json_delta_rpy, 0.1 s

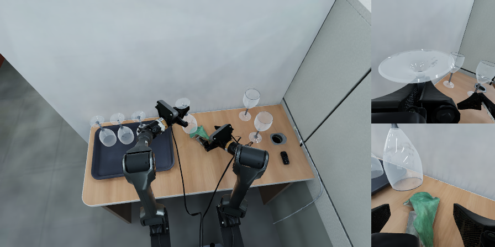R 364 -122 87, 76 51 -41, 55 -83 0, 99. L 440 -21 215, 57 -82 -10, -80 -57 18, 7. Camera -173 26 1047, 54 -4 -84, -11 -99 -3

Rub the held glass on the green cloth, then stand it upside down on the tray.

{"right": {"rotation": {"roll": 0.2, "pitch": -0.2, "yaw": 0.1}}, "left": {"position": {"x": -0.2, "y": 3.0, "z": -2.4}, "rotation": {"roll": 1.8, "pitch": -0.9, "yaw": -0.8}, "grip": 0.00}}
